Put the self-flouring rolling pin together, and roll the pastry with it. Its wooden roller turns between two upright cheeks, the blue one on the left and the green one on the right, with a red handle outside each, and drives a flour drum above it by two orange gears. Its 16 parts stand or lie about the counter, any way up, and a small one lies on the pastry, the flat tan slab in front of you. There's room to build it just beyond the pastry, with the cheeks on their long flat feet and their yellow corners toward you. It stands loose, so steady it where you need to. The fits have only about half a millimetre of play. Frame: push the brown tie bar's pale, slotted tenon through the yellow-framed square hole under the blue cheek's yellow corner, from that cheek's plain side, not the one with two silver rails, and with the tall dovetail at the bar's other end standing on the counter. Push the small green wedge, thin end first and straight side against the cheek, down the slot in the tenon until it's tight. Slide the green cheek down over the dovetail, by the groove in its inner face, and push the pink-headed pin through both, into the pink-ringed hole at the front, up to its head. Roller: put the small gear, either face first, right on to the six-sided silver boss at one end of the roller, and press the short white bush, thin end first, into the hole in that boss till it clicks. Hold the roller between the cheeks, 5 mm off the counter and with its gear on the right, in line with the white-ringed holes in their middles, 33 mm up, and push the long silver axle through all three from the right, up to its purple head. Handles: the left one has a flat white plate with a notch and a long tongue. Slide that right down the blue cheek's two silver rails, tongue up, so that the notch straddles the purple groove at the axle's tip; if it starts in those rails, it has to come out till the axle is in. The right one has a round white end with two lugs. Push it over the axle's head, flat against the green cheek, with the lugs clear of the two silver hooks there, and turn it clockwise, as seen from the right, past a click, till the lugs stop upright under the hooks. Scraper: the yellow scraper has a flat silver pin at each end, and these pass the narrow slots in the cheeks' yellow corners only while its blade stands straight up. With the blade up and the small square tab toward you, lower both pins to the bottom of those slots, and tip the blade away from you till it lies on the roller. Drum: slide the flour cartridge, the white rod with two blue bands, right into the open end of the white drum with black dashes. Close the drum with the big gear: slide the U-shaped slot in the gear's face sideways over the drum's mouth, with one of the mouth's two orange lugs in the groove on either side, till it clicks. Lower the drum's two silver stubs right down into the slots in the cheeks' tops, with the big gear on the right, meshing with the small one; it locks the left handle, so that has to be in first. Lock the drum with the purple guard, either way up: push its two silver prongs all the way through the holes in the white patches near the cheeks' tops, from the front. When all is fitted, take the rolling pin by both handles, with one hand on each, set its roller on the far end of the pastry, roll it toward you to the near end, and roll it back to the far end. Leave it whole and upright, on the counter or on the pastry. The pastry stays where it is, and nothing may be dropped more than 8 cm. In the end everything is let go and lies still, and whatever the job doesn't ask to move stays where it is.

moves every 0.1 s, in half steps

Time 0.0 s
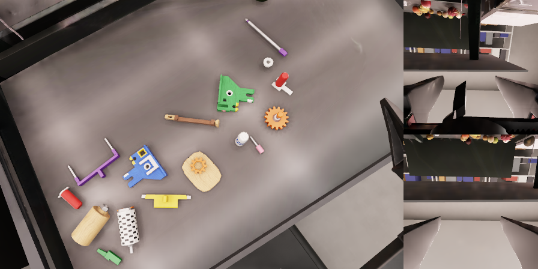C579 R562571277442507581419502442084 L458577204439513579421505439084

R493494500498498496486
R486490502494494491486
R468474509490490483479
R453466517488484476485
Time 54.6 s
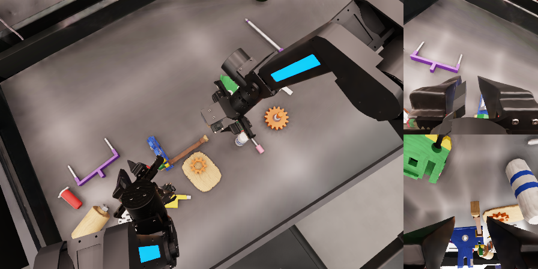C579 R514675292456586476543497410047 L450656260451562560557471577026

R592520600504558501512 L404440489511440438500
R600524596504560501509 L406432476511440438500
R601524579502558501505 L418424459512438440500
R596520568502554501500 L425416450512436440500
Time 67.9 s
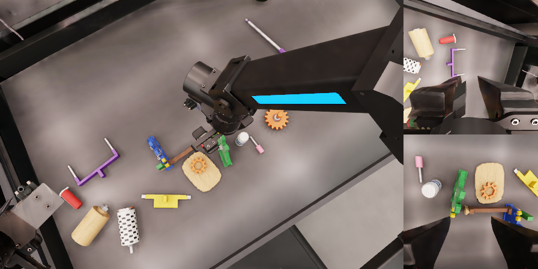C579 R511653275492598482422483440058 L419615236468589534441454566026

R513498492516410475500
R513512492511410471500
R511522496509412472500
R511534496505412469500
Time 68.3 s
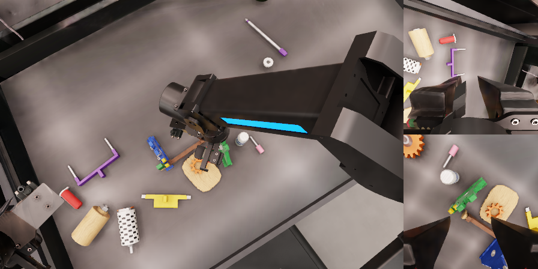C579 R511654274515599494466500406058 L419615236468589534441454566026

R510536497504412468500
R510534497501418468500
R508530496498424469500
R507522498497442473500
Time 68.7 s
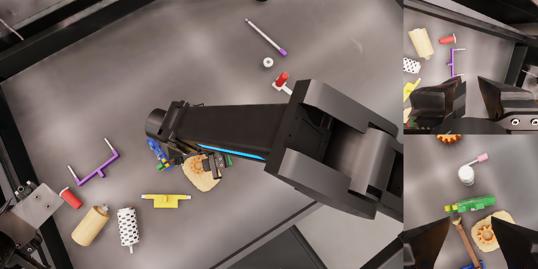C579 R511661274533594510523503403058 L419615236468589534441454566026

R508516496497458480500
R508508496497478488500
R507504498498492493500
R505502496
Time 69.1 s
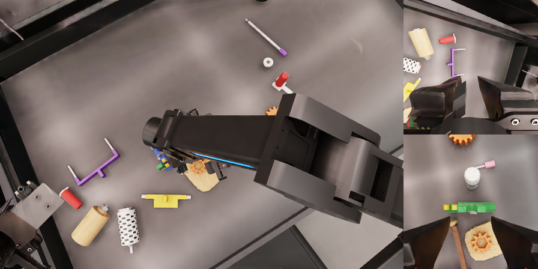C579 R512662274537592515535501406058 L419615236468589534441454566026

R505502496
R505502496
R505504496
R504504498
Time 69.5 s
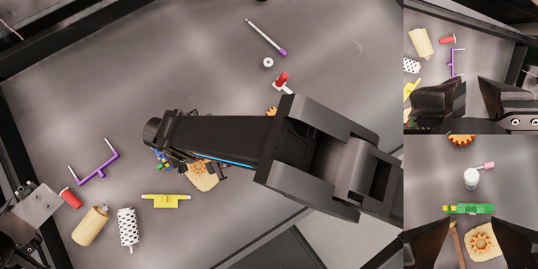C579 R512662274538591514535500407058 L419615236468589534441454566026

hold
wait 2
R504506501
R508514503
R512526507
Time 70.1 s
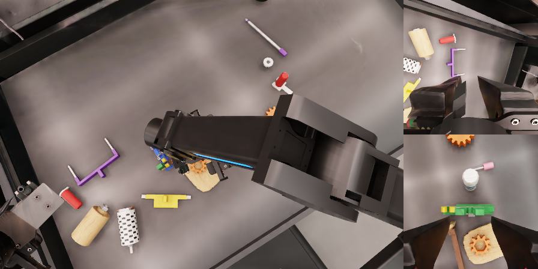C579 R513663274538591514535500406058 L419615236468589534441454566026

R514534508
R514532508
R510526507
R505518506
